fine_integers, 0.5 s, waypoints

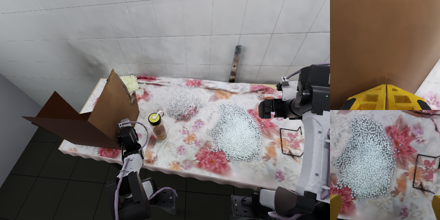R 281 -274 310, 49 1 -87, 0 -100 -1, 94. L 276 417 124, 64 66 -39, 58 -75 -32, 0. Camera -114 5 870, 57 21 -79, 12 -98 -17
28056,-27438,30964,-30318,-33,-7953,9400,27595,41654,12368,-21505,-4848,-12267,0

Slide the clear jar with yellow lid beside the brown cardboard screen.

28058,-27438,30967,-30317,-32,-7955,9400,27816,41116,12319,-21648,-4646,-12472,0
